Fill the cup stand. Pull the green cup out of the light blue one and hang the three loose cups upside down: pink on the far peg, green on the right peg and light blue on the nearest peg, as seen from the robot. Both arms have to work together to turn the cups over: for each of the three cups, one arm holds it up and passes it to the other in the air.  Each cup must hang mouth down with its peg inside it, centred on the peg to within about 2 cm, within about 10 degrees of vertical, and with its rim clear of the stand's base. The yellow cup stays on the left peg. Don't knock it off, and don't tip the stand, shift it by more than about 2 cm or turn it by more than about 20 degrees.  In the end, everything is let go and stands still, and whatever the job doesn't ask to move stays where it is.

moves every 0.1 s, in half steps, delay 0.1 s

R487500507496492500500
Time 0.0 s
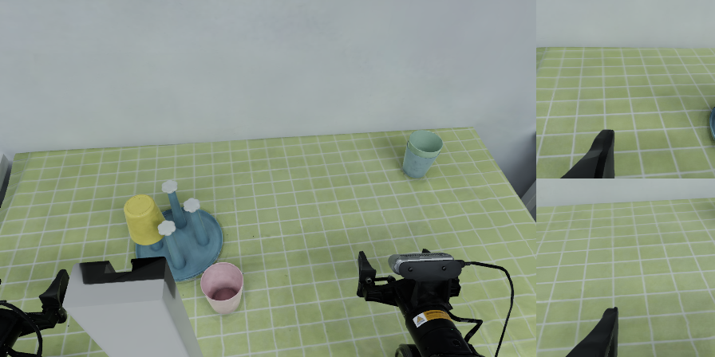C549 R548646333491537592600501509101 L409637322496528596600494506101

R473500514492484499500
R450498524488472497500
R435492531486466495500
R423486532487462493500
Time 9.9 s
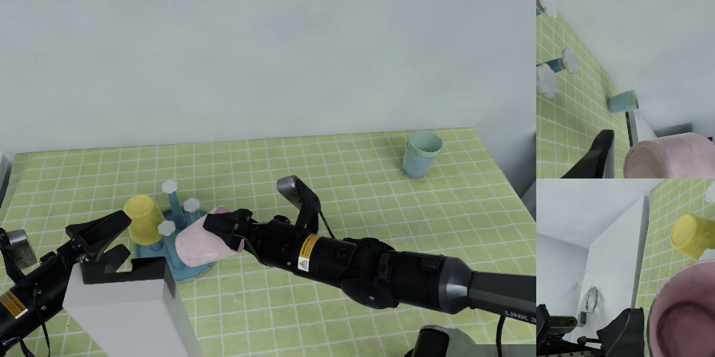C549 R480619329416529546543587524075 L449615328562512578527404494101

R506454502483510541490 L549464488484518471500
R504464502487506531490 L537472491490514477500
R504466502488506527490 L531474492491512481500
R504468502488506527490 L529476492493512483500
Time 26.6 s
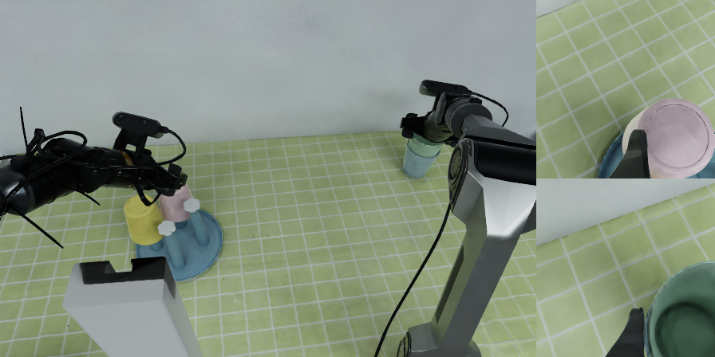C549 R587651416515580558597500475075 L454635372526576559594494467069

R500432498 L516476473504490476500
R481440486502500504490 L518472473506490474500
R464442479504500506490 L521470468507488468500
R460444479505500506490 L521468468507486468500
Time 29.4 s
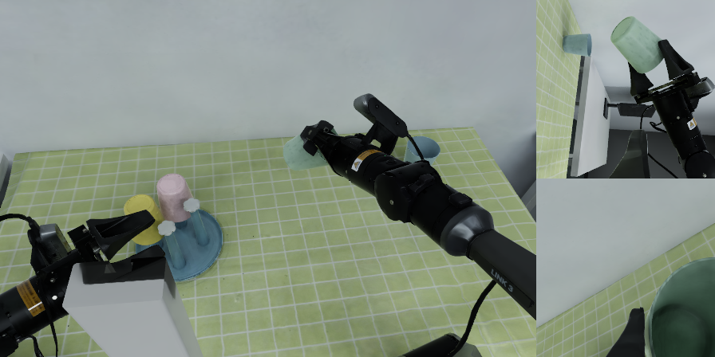C549 R517615370463545581577564500074 L461608324575508565501401510069

R435486441503486542490 L500490498
R435486441500484544490 L500492500
R437484441498484544490 L500494500
R437484439496482546490 L500496500
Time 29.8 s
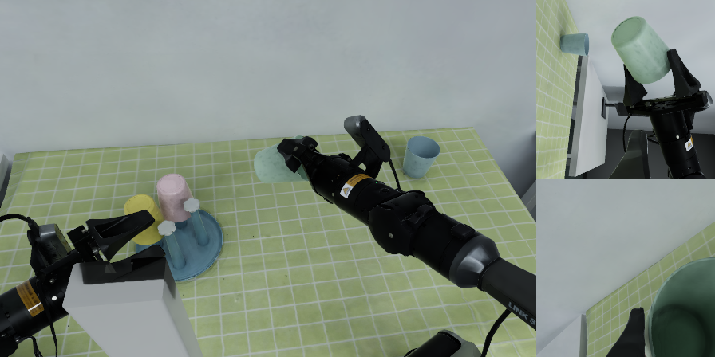C549 R506613359447534578561579507074 L461608324575506565500400509069

R439484439492480546490
R439486437490478545490
R439486435490476545490
R441486435490476543490
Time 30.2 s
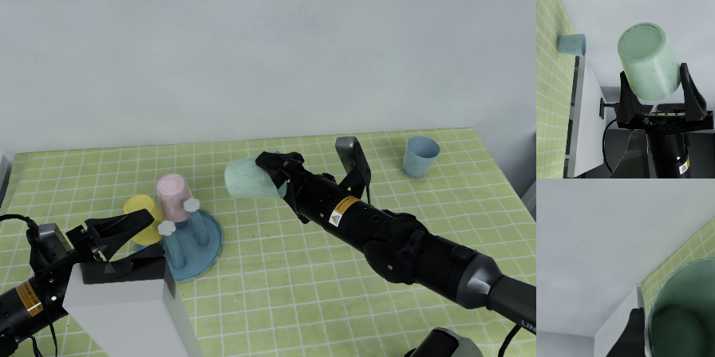C549 R497610349432523570539592508074 L461607324575506566500400508069

R460488455494484530490
R467488461494486526490
R471490464490486525490
R471492464490486525490
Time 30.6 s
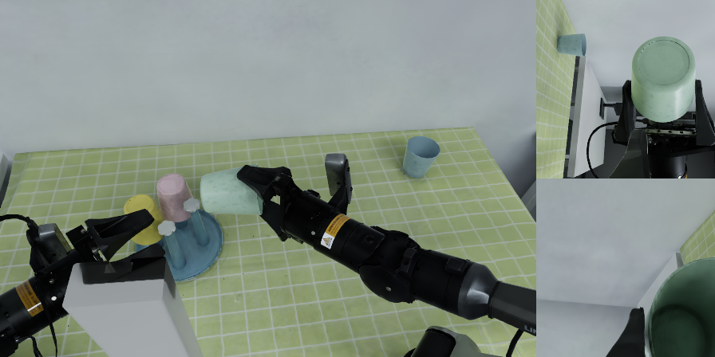C549 R490608340422513562522597508074 L461607324575506566500400508069

R478496472492488519490
R480498478495490514490
R482502480493492511490
R484504481493492509490
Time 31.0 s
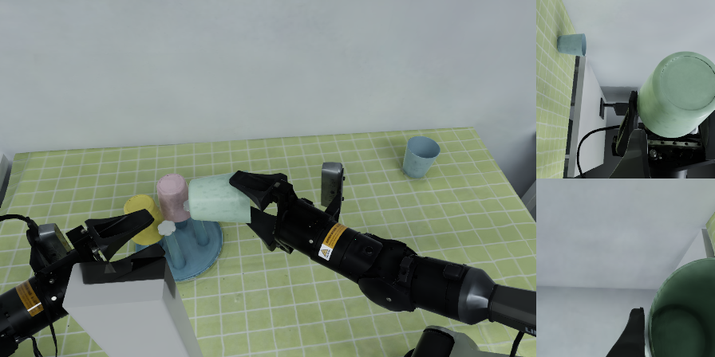C549 R487605335417505556510599505074 L461607324575506566500400508069

R485506485493494507490
R487506489493496507490
R489504489493496507490
R489504489493496507490
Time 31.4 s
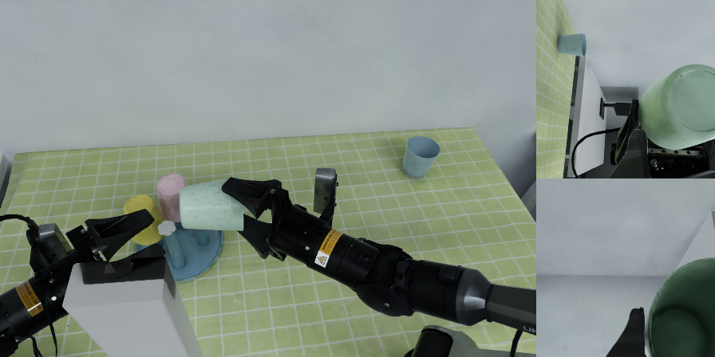C549 R485605332415503552506600503074 L461607324575506566500400508069

R491506493494496505490
R494508498494498504490
R498508502
R498508502
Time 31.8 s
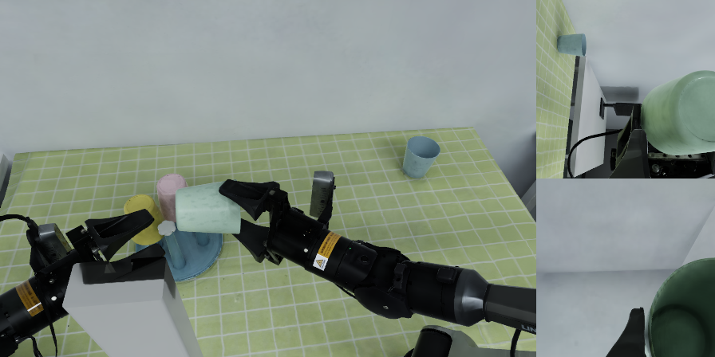C549 R484604331414501550502600500074 L461607324575506566500400508069

R498508502
R498508502
R498508502
R500504500
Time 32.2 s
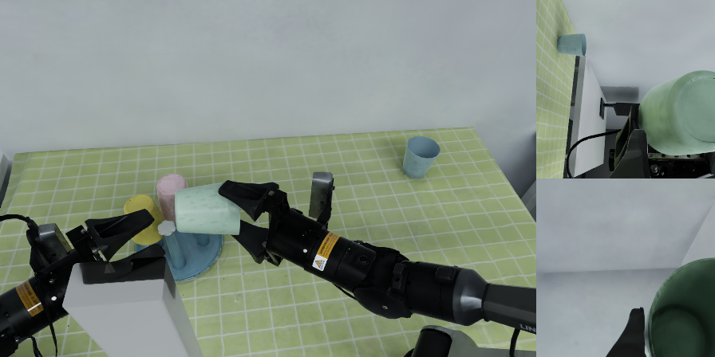C549 R483605331413502550502600500074 L461607324575506566500400508069

hold
hold
hold
L515496513507502507513
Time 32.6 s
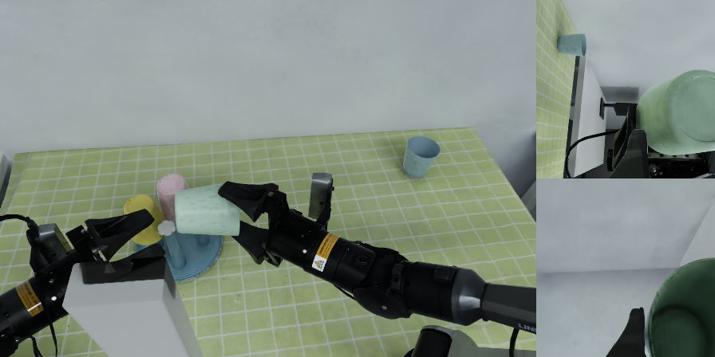C549 R483605331413502550502600500074 L461607324575506566500400508069

L526496524513502513513
L534494529517502515508
L524490524513500509500
L520488522513500509500
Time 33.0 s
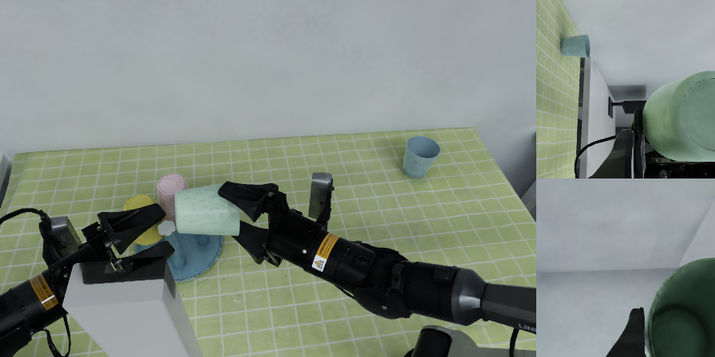C549 R483605331413502550502600500074 L464608326576507565506400503081

L518488522511498507500
L518490522509498509500
L516490521509498507500
L517490517507500507500
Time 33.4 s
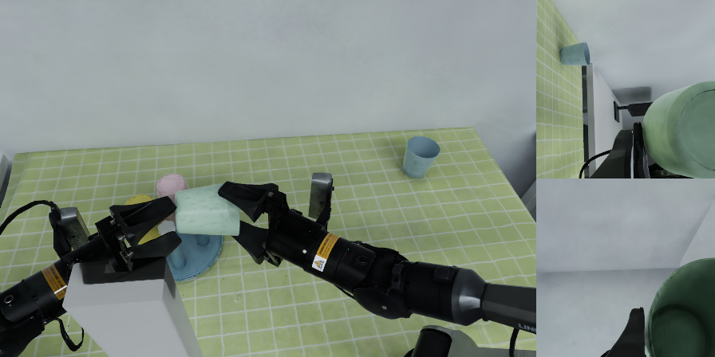C549 R483605331413502550502600500074 L467607329575506565511401497082

L517492517507500507500
L517492517509500507500
L513492515508500505500
L509492511506500502500
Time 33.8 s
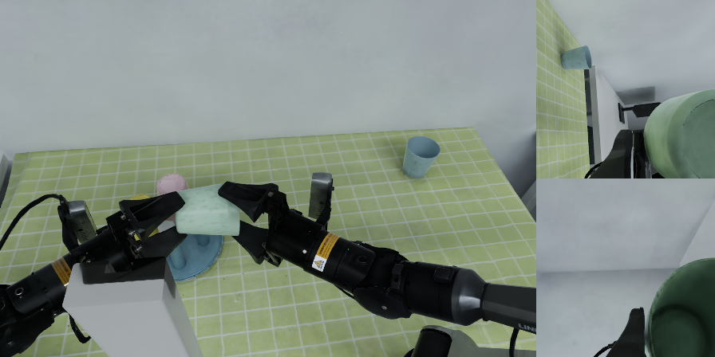C549 R483605331413502550502600500074 L469607331575507566514401494082

L505492508
L505494506
L504494506
L504494506
